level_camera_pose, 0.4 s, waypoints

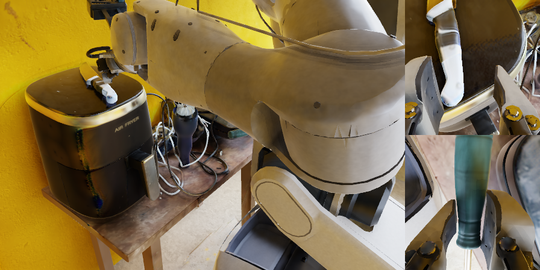R 159 533 912, -58 81 -10, -43 -20 88, 19. L -184 242 676, -44 46 77, 87 1 49, 42. Camera 619, 0 52 85, 100 0 0
R540633478442581490457480588019 L454561419456546577587501549042

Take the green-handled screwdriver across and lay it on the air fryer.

R521596476440576475428464559000 L468559424490555583599503510042
